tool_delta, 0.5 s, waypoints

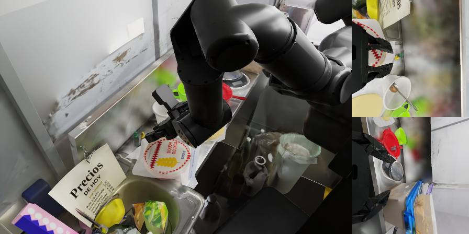R 423 624 1022, -74 25 63, 65 2 76, 95. L -85 646 602, -57 71 42, 60 0 80, 37. Camera 740, 0 68 73, 100 0 0

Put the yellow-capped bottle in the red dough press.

L498499555501500499505
